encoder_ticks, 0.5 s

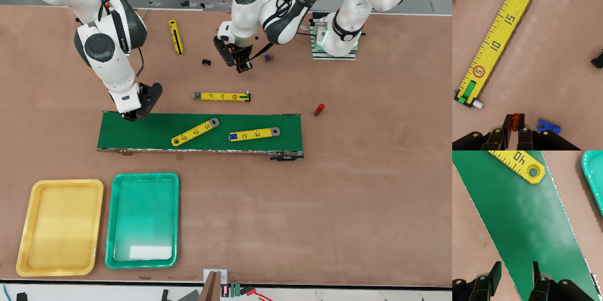R joints 56 1 -27 -135 -1 136 -34, 435 -277 162, 0 0 -100, 91 -43 0, 43. L joints -68 8 1 -141 2 150 -9, 189 80 82, 2 -1 -100, -87 -50 -2, 13. Camera 865 19 1036, -32 1 -95, -1 100 1
2686,2058,1745,515,2034,3591,1658,43,1279,2140,2057,444,2069,3755,1949,13

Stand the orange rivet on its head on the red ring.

2686,2058,1745,515,2034,3591,1658,43,1345,2233,2070,561,2034,3724,2062,0
